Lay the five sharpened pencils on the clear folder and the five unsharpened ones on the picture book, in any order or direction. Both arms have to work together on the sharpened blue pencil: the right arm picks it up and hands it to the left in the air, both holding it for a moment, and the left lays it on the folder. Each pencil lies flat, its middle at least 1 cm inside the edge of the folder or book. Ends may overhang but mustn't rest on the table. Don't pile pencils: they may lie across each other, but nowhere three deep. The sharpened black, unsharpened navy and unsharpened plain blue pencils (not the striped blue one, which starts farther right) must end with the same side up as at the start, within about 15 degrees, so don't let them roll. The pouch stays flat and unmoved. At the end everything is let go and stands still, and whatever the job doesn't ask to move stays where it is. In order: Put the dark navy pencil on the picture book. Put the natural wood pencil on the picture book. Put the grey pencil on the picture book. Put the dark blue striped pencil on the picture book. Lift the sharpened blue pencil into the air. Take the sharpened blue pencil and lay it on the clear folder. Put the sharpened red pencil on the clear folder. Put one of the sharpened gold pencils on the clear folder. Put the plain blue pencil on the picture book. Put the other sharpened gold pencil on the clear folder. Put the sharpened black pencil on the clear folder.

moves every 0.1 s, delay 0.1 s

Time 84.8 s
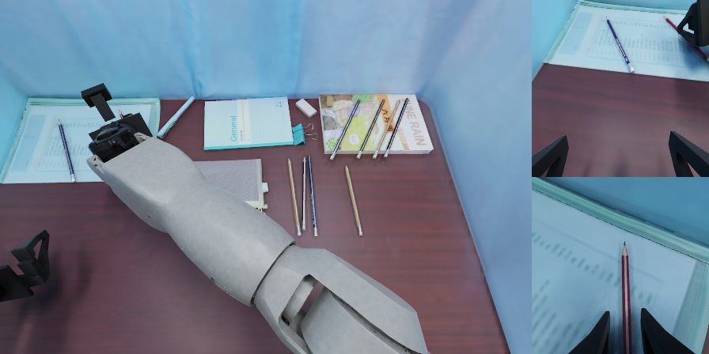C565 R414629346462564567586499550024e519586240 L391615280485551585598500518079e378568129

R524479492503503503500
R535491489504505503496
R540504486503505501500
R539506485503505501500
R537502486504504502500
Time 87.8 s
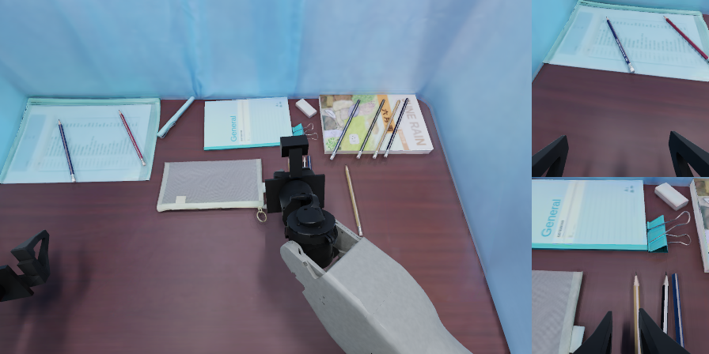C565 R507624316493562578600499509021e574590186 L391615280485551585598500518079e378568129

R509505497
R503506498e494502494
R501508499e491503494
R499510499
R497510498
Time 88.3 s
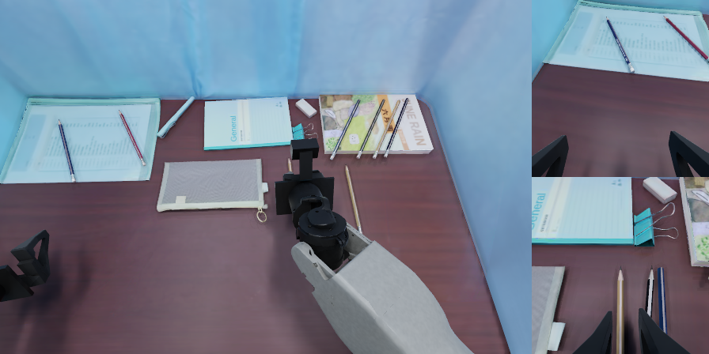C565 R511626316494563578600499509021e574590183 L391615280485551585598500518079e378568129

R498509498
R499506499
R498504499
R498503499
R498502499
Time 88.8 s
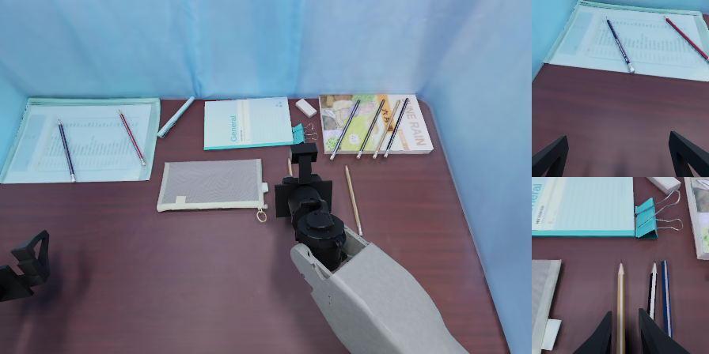C565 R511629315494563577600499509021e574590183 L391615280485551585598500518079e378568129

R498501499
R498501499
R498501499
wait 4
R498503500
R496505500
R496508500
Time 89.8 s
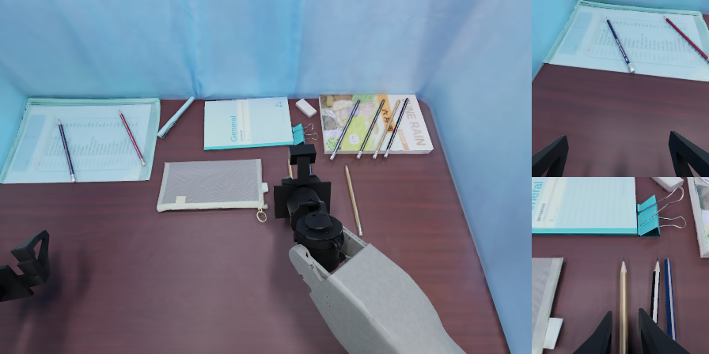C565 R510630315494563577600499509021e573590183 L391615280485551585598500518079e378568129

R498508501
R500506501
R501504501
R500501501500501500479
R500500501499501500479
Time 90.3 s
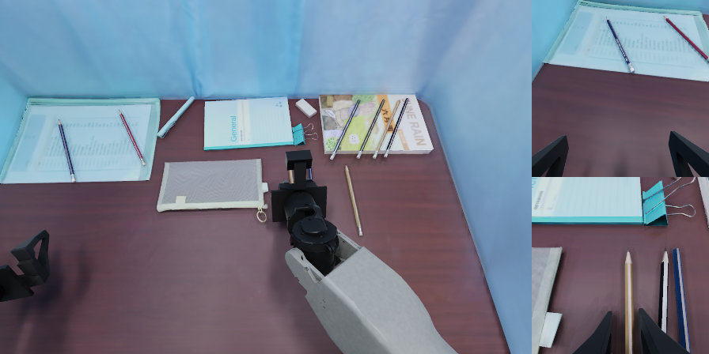C565 R509634315493564577600500509014e572591183 L391615280485551585598500518079e378568129

R501500501499500500493
R501500501500500500495
R502500501500500499495
R501500501500500500495
R501496501
R501492501
R500486499
R500479500
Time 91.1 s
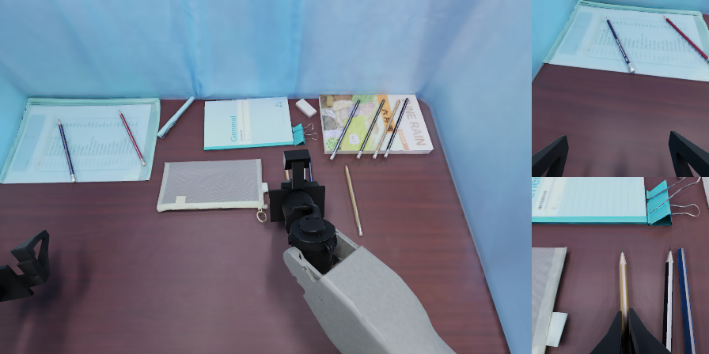C565 R508633314493565576600500509006e572591183 L391615280485551585598500518079e378568129

R501484501
R501494500
hold
hold
R499489500
R496479501
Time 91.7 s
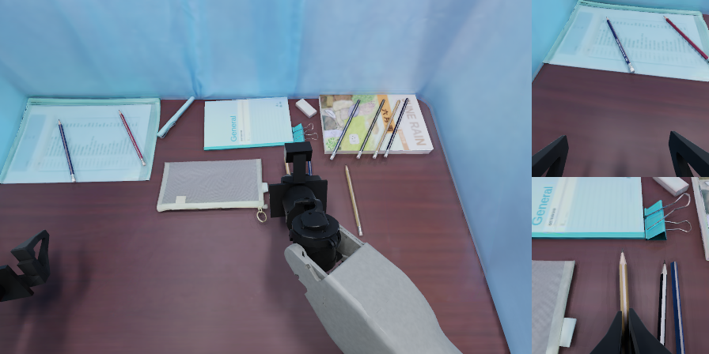C565 R508628315493564576600500509006e572591183 L391615280485551585598500518079e378568129

R485473505501498500495
R476475509501497500495
R468480513501496501495
R461486513501495501495
R461492513501496501495
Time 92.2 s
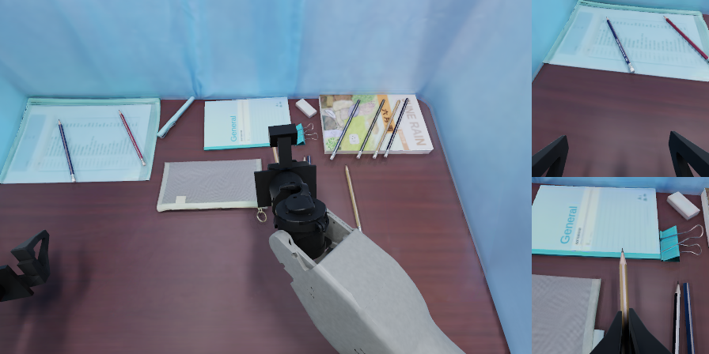C565 R499619317490564576599499513006e568593188 L391615280485551585598500518079e378568129

R463496514501496500495
R464497513500496500495
R464497513500496500495
R464496514501496501495
R462497514501496501495
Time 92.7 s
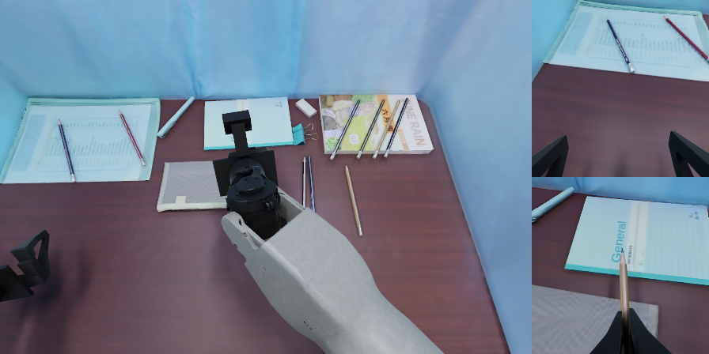C565 R482618323485564575598499520006e557595198 L391615280485551585598500518079e378568129

R463498514501496500495
R462497513500496500495
R462496513500496501495
R462496513501496501495
R462497513501496501495
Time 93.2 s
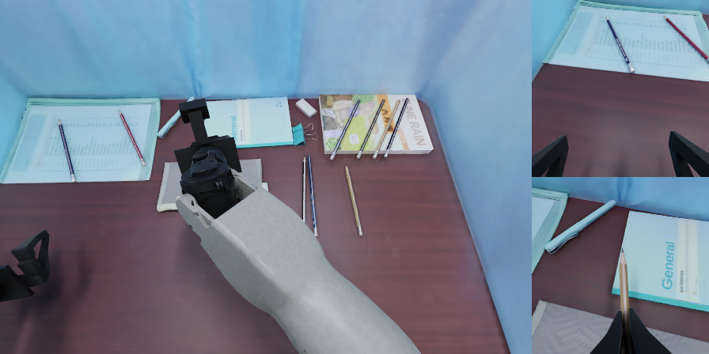C565 R464618328480565574596499527006e547596208 L391615280485551585598500518079e378568129

R462497513500496500495
R462496514501495500495
R461495514501495501495e482494527
R463496513501496501495
R464496514501496501495
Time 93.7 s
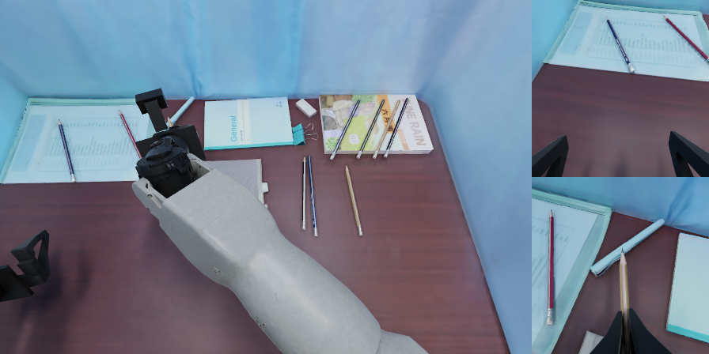C565 R446619333474565572594499535006e536595218 L391615280485551585598500518079e378568129

R463495514501496500495
R461496512500496500495
R460495512500496501495
R460495512501495501495e480488526
R461496513501495501495e481487528
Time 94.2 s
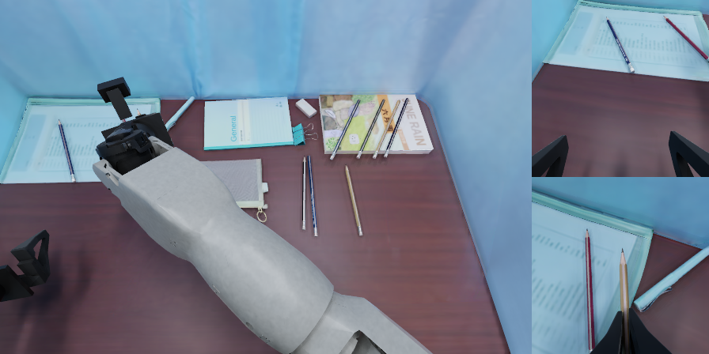C565 R427619339469565570591499542006e524591230 L391615280485551585598500518079e378568129

R463496515501496500495
R465500515501497500495
R463503512501496501495
R474503505500497501495
R484507505500498500495e494491515
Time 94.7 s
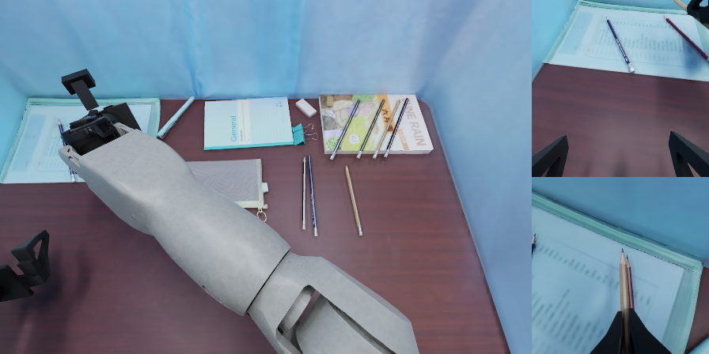C565 R412620345464565568588500547006e516586239 L391615280485551585598500518079e378568129

R487512504501497500495e497491515
R490515507
R495508509
R495508503
R494505500
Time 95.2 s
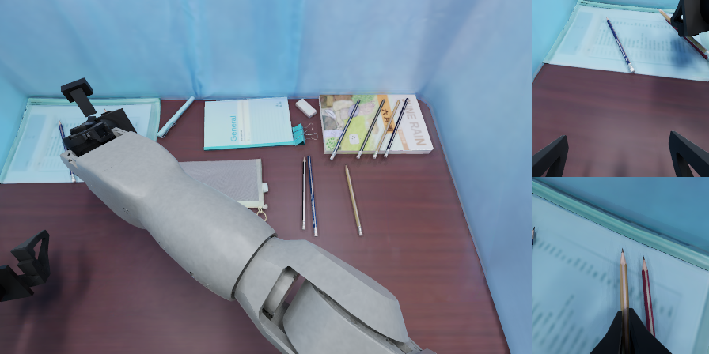C565 R408627346463565567587499549006e513583243 L391615280485551585598500518079e378568129

R495505500e501497506
R497507500e503496507
R499506502
R503506504
R502506503
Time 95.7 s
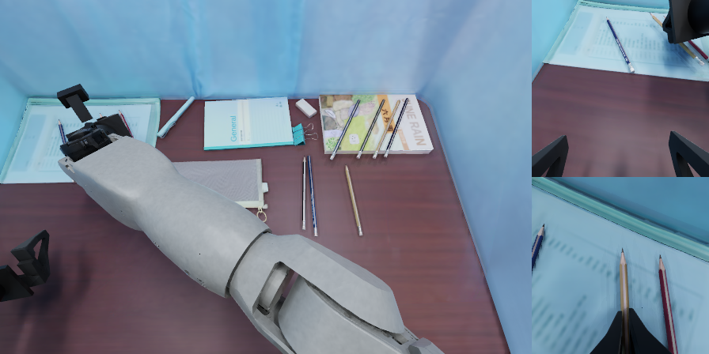C565 R405630345462564566587500550006e512582245 L391615280485551585598500518079e378568129

R501504501
R499501501500499500520
R499499500500499501520
R500499501500500500515
hold
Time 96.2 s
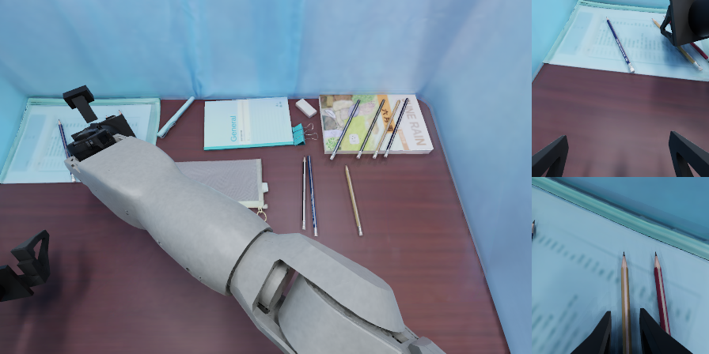C565 R405632346462565566587500550023e512582245 L391615280485551585598500518079e378568129

hold
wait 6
R501489499
R502479499
R512476495502501502500
R525480491504503503500
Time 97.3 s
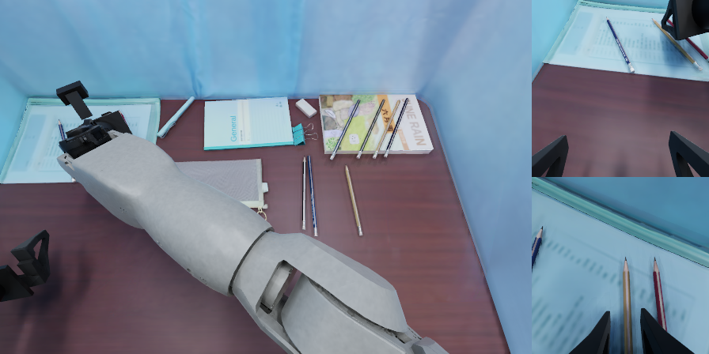C565 R405626346462564567586499550024e514582244 L391615280485551585598500518079e378568129

R536493487504505502496
R541505484502505501500
R539506483502504501500
R538502485503504502500
R537502486504505502500
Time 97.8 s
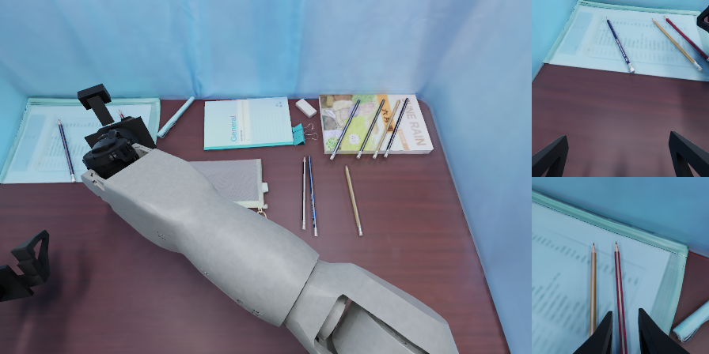C565 R421622340464558573590500544020e528588237 L391615280485551585598500518079e378568129

R538502486504505501500
R537504484502504501500
R537504484502504501500
R538502486502505501500e525508471
R538502485502505501500e523508469
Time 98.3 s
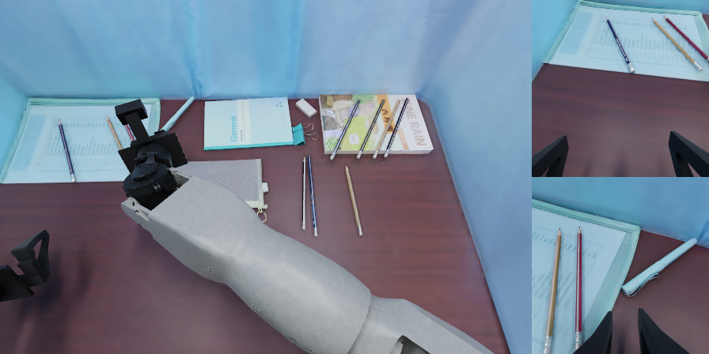C565 R438621334469553579593500537020e543592227 L391615280485551585598500518079e378568129

R535504482501505501500
R535505481501504500500
R536504483501504500500
R538502485501505500500e521503470
R538501486500505500500e518502468
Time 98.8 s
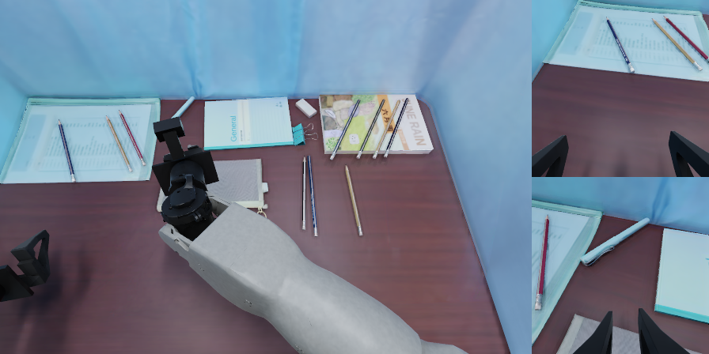C565 R456621327474550583595500530020e554594214 L391615280485551585598500518079e378568129

R535504482499504500500
R533504480499503500500
R536504482499504499500
R538503485498505499500e515499468
R537502485498505500500e511499467
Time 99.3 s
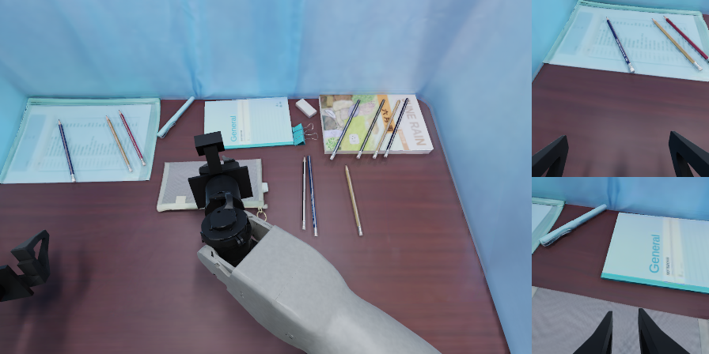C565 R473621321481550584598499522020e564593202 L391615280485551585598500518079e378568129

R533504481497504500500
R529505478496503500500
R535504481496504499500
R539501485497505499500e511495469
R536502484496504499500e507496467
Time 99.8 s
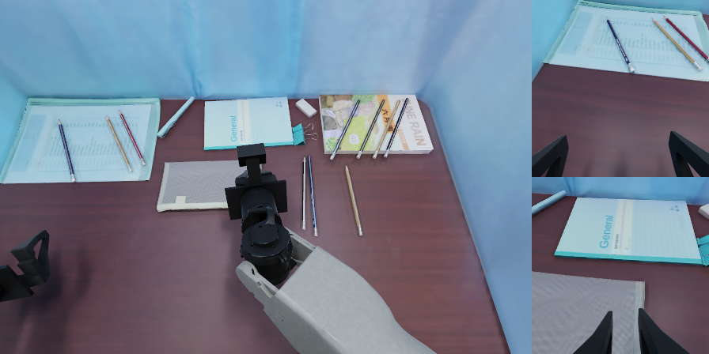C565 R491621314488554584599500514020e571591190 L391615280485551585598500518079e378568129

R532504480495504500500
R528505478495503500500
R533503481496504500500
R538503485496505499500e507493472
R532504485495504499500e502495473
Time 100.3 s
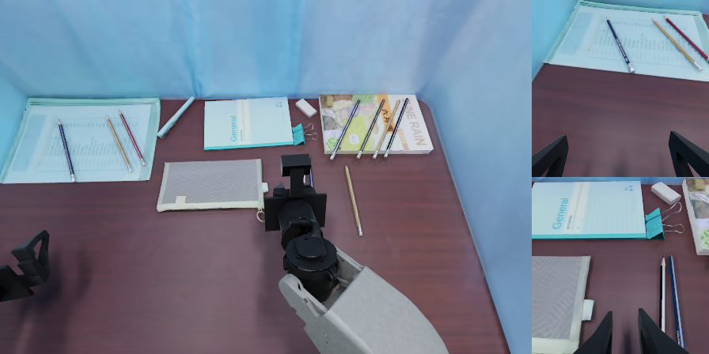C565 R508621308495559581600500506020e576588178 L391615280485551585598500518079e378568129

R516506485496502500500
R508509487497501501500
R512509492498501501500
R513509493498501500500e498498487
R513507494498501500500e495499487
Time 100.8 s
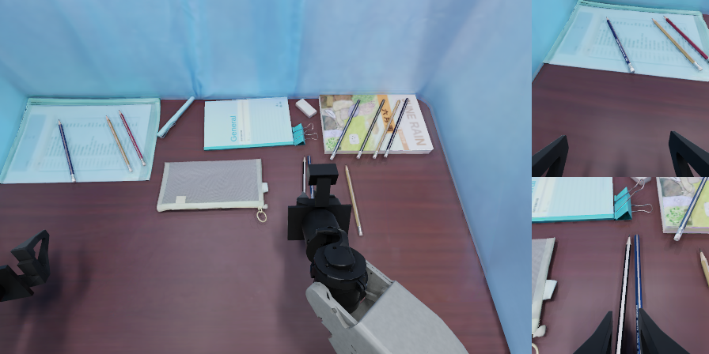C565 R518624303498563578600500503020e578586170 L391615280485551585598500518079e378568129

R506507494
R499508495
R499509498
R499510498
R498509498
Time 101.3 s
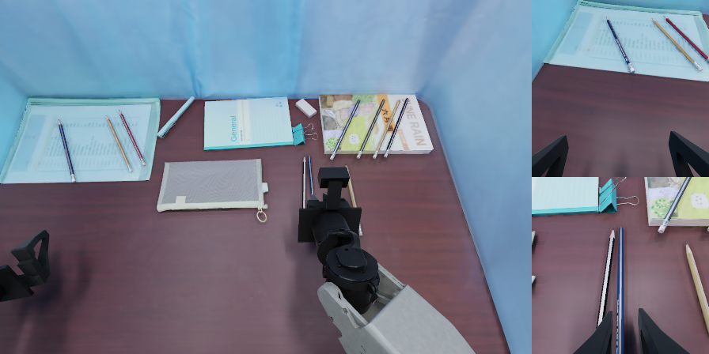C565 R521627303499564577600499501020e577586167 L391615280485551585598500518079e378568129

R498509499e493503497
R498506499e492503497
R498504498
R500502499
hold
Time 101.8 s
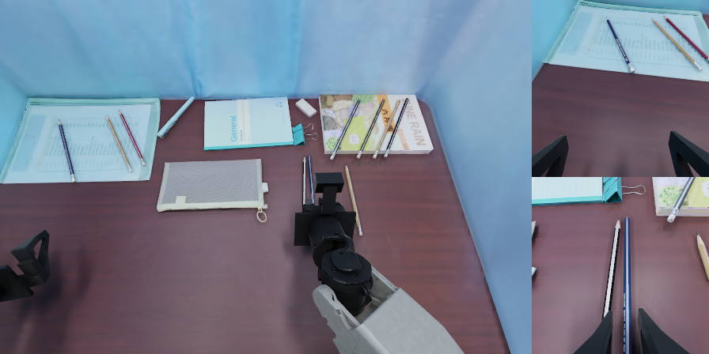C565 R520630302498564577600500502020e575587167 L391615280485551585598500518079e378568129

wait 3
R502504499
R503506499
R502509499
R501511500
R500509500
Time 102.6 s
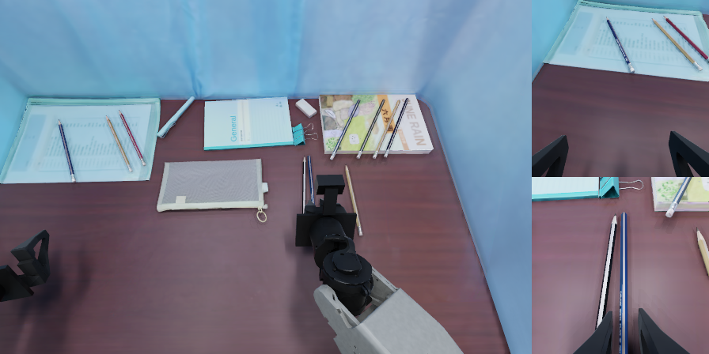C565 R521632302499564577600500502020e575587166 L391615280485551585598500518079e378568129

R500505500
R499502500500500500479
R499501500500500500479
R500501500500501499493
R500501500500501499495
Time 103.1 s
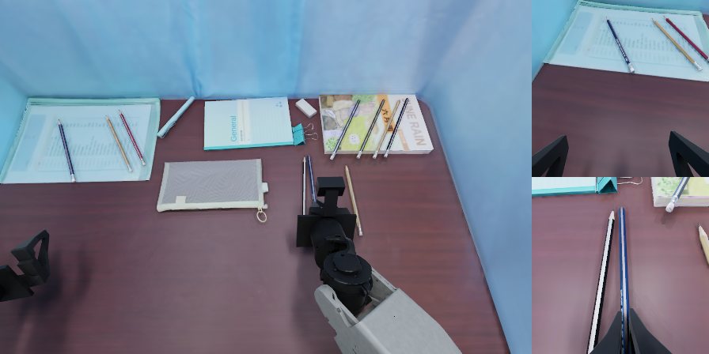C565 R521634302499564577600500502006e575587166 L391615280485551585598500518079e378568129

R499501499499500500495
R498501499499500500495
R499497500
R499494500
R499486499
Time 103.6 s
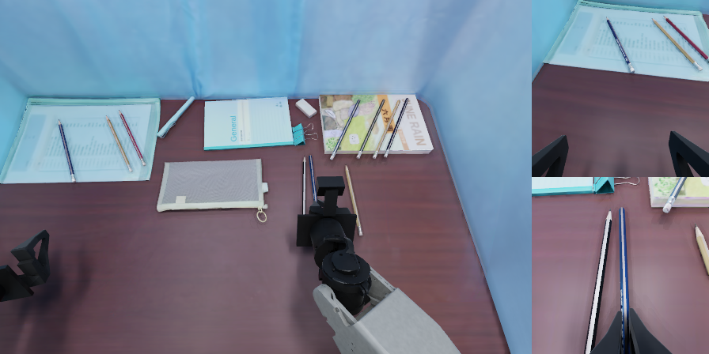C565 R522634302500564577600499501006e575587166 L391615280485551585598500518079e378568129

R499479500
R499483501
R502492501
R502498500
hold
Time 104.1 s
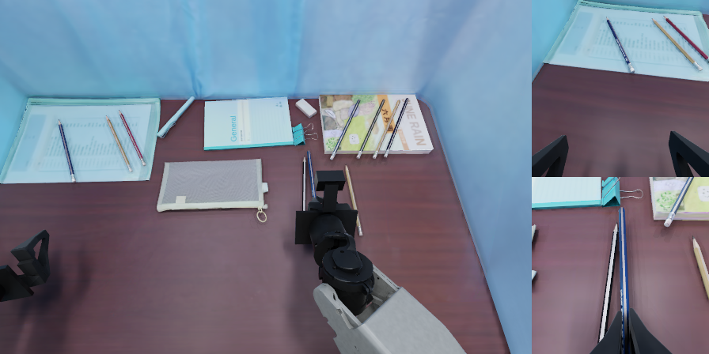C565 R520628302499564577600499502006e575587167 L391615280485551585598500518079e378568129

hold
hold
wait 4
R502491503
R503482506500501500495
R509479516501505500495
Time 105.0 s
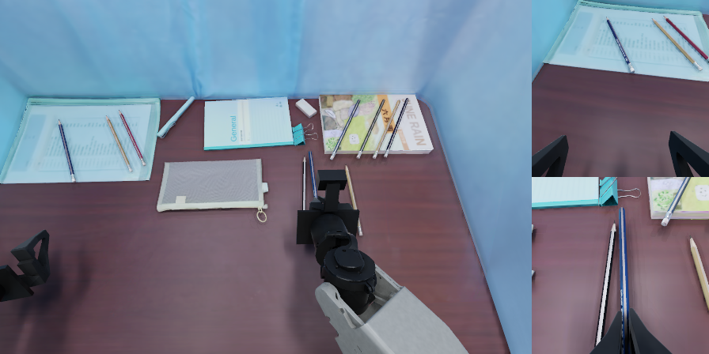C565 R521627302500565576600499501006e574587167 L391615280485551585598500518079e378568129

R513483525501509501495
R514488532501510501495e469516516
R514493533501510501495e467516518
R514498531501510501495
R515500531500510501495
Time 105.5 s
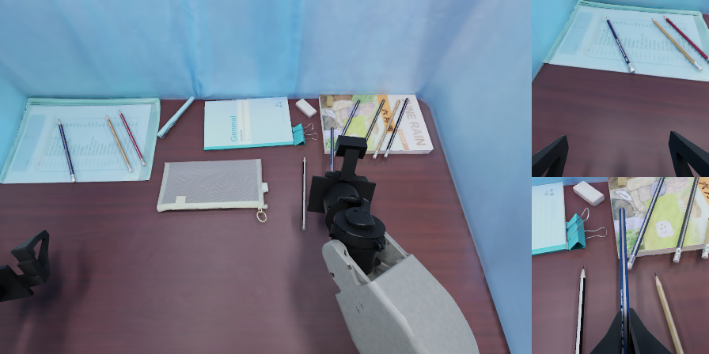C565 R529621314511564576599499486006e565592173 L391615280485551585598500518079e378568129

R517499533500510500495
R517498534501510500495e466511526
R514498533501509501495e463510526
R513499532501510502495
R511501532500510501495
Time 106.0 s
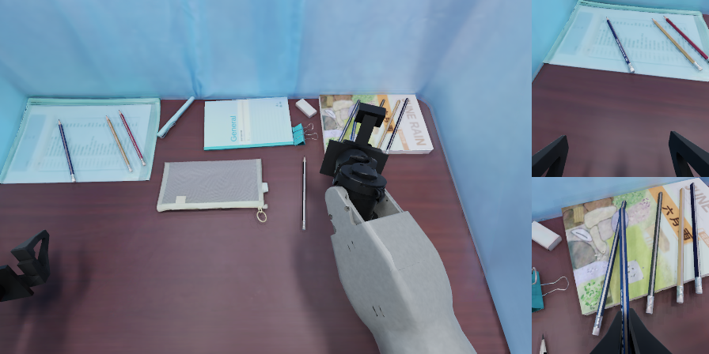C565 R540621329525564573595499468006e551597185 L391615280485551585598500518079e378568129

R514501532500509500495
R509499522501506501495e474503520
R507501518501505501495e472502515
R504507515500505501495
R500512515499504501495
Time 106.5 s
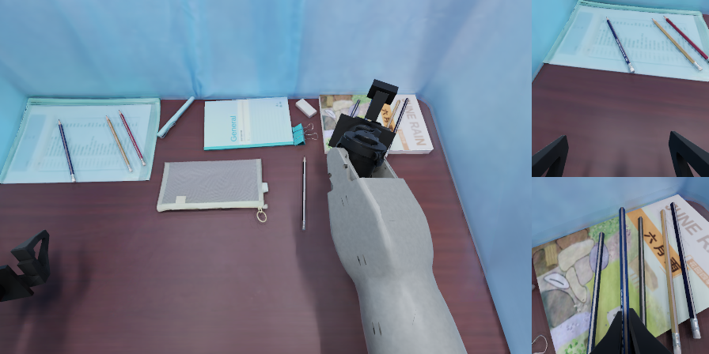C565 R547622340535563569590499455006e541598195 L391615280485551585598500518079e378568129

R503504514501504500495e481500514
R501504510e480500508
R497508505
R495510503
R498508503
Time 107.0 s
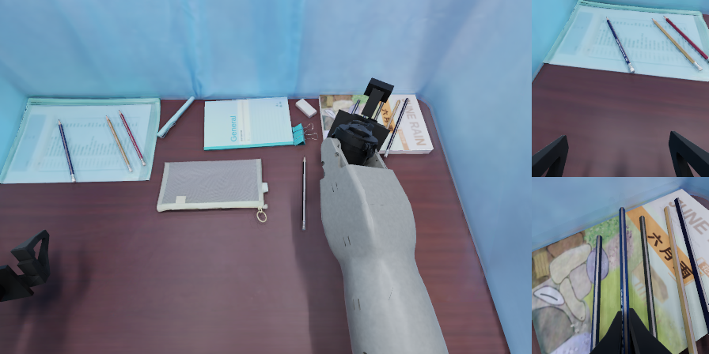C565 R549625344538564567587499451006e534599200 L391615280485551585598500518079e378568129

R499507503500501500495e490500503
R499506502e488500502
R496505502
R496504503
R499502502500500500520
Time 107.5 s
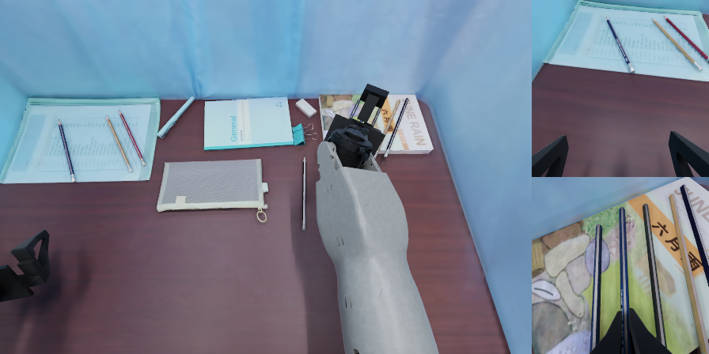C565 R548629344538564567587499451006e531599200 L391615280485551585598500518079e378568129

R498500502500499500520
R498498502501499500515
R499498502
R499499502
hold
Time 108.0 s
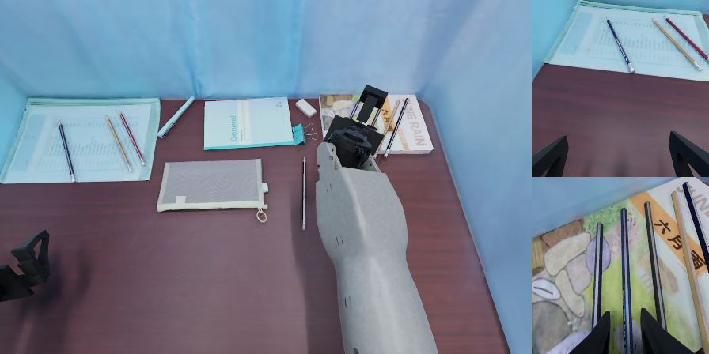C565 R548629345538564567587500451024e532599199 L391615280485551585598500518079e378568129

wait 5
R500491499
R500483497
R497482487504495498500
R496487477508490496500
R499498465508487495500
R502507459507486495500
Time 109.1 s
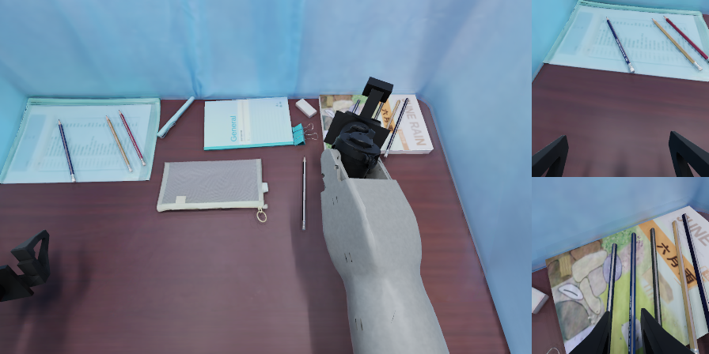C565 R545620341532556576592502460024e537598193 L391615280485551585598500518079e378568129

R501505461505486496500
R499503462503485497500e535489455
R498503463499485499500e532488461
R497503463496486500500
R498505464492486499500
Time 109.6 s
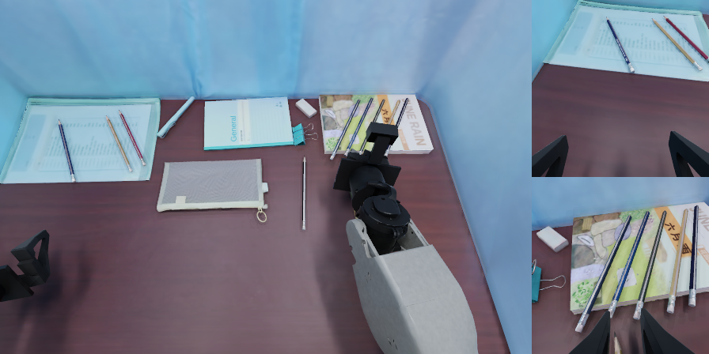C565 R543621324512550586599501486024e555595171 L391615280485551585598500518079e378568129

R500505467490487499500
R501503478493492499500
R501505484495494499500
R498510486495494500500
R498510486495495500500
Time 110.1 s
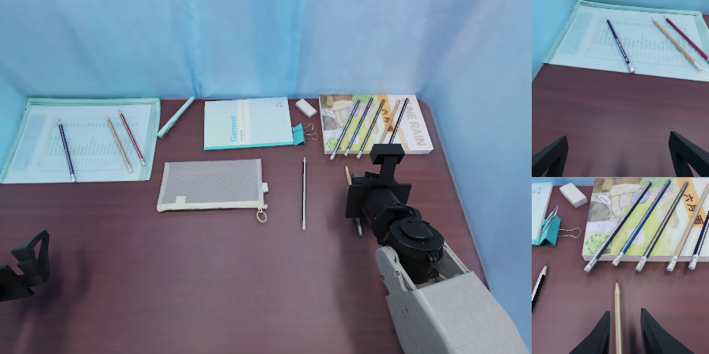C565 R543623313498560580600499503024e567589163 L391615280485551585598500518079e378568129

R500509487495496500500
R499508493497498500500
R500508497
R500509498e507497501
R499510498e508497501
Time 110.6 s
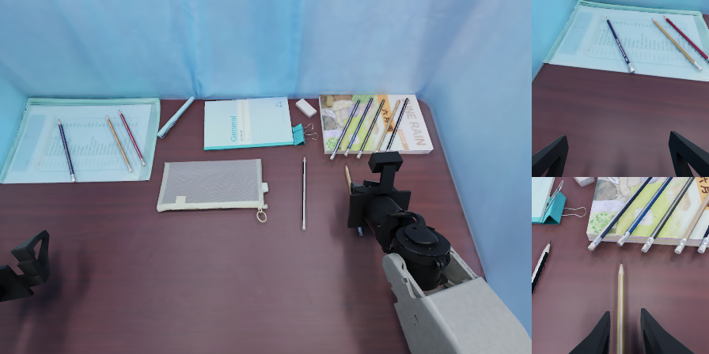C565 R542627309495563577600499507024e571587162 L391615280485551585598500518079e378568129

R501510498
R502507500
R501503500
hold
hold
